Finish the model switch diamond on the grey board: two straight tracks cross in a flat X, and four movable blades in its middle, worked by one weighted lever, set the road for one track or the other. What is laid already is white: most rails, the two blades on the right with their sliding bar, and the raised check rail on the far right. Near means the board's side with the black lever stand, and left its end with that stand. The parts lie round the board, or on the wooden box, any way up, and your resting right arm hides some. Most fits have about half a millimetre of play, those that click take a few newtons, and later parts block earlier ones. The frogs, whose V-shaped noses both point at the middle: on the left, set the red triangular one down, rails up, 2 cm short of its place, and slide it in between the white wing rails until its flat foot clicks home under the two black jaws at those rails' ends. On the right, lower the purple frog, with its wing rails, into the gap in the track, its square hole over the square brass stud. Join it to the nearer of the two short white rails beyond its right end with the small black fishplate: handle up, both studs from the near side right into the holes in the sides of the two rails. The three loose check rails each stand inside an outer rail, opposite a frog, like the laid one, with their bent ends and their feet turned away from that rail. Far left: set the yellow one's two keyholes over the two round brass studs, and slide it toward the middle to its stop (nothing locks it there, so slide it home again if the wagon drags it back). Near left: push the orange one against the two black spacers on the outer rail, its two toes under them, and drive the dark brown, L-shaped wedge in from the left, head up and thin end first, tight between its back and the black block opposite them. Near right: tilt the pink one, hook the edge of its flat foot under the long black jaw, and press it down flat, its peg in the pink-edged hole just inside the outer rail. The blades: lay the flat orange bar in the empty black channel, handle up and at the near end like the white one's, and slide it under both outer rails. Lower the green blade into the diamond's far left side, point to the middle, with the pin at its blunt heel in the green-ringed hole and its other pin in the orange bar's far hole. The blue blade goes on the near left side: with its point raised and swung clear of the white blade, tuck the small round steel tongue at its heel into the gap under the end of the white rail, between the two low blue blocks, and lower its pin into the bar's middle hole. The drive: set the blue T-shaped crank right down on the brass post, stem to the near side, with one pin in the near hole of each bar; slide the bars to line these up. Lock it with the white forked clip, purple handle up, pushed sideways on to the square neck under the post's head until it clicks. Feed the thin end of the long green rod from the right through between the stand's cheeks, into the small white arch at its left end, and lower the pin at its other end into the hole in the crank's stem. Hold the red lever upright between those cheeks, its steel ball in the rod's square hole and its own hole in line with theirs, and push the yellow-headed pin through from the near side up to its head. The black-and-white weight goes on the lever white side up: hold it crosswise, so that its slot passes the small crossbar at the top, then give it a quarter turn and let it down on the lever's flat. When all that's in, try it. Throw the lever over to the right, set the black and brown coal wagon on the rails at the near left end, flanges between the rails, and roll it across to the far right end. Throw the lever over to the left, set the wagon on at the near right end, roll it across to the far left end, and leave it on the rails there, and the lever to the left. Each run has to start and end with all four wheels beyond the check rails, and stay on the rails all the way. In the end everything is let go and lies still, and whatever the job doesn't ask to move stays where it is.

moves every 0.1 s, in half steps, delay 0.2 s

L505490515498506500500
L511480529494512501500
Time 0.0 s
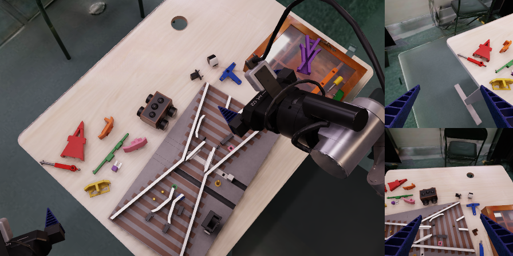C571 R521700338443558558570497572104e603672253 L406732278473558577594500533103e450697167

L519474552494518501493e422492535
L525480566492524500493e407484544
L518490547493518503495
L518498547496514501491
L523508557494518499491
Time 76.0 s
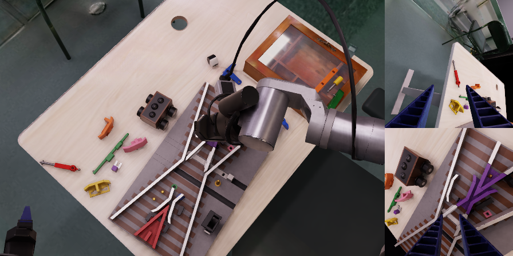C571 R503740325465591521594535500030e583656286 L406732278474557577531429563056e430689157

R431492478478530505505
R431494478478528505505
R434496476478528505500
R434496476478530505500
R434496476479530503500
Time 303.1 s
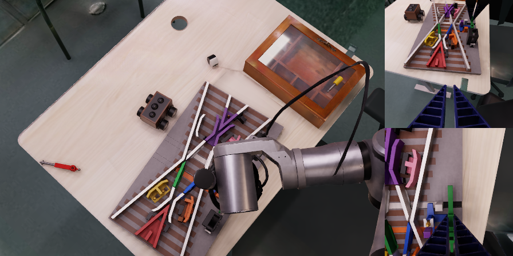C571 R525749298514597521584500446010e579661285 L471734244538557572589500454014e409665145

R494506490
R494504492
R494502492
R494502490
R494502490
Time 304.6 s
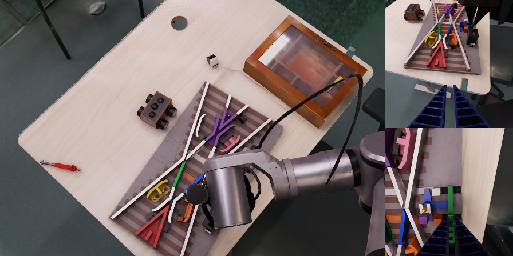C571 R521751291514597520583499444010e576665284 L471734244538557572589500454014e409665145

R490498491
R492498492
R492500490
R494500492
R494500492
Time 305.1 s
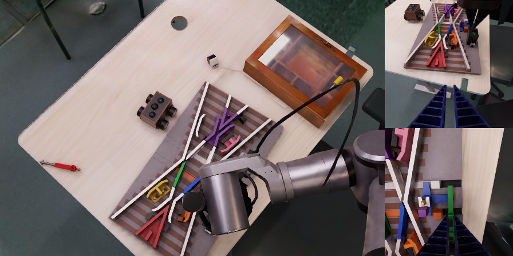C571 R520752289514597520583500445009e574665285 L471734244538557572589500454014e409665145

R494500490
R494500490e494492509
R492500490e492490508
R494498492
R494498492
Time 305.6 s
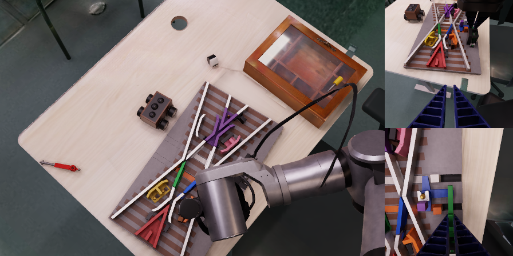C571 R518752286514597520583500445010e572665285 L471734244538557572589500454014e409665145

R494500490
R494500490
R495498495
hold
R500500500497500503500
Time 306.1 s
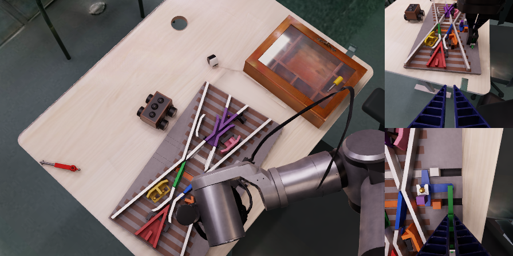C571 R517752284514597520583500445009e571665285 L471734244538557572589500454014e409665145

R500502500495500505500
Re504488507
Re499490506
hold
hold
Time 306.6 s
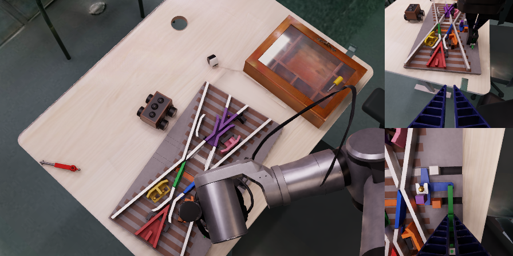C571 R517752284512598518583500445009e572665286 L471734244538557572589500454014e409665145

hold
R500500502498500500507
R500502502498500501500
R501502502498500501500
R500502502495500503500
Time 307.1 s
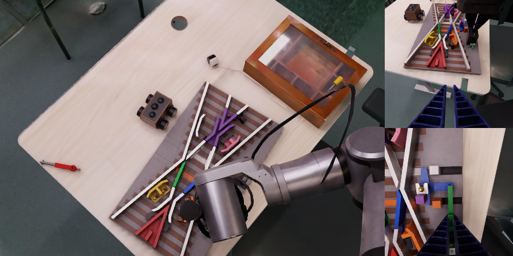C571 R517752284512598517584500445010e572664286 L471734244538557572589500454014e409665145

hold
R500504500495500503500
hold
R500504500497502503500
R498504500495500503500
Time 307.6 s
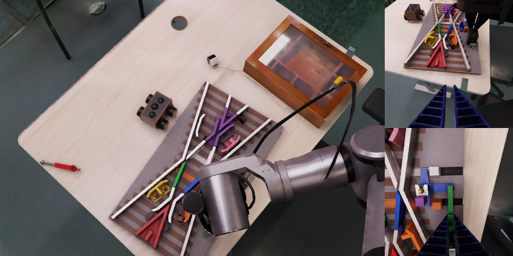C571 R517753285510598514584500445010e573663286 L471734244538557572589500454014e409665145

hold
R500502500498500501500
R498504500495500503500
R498504500
R500504502
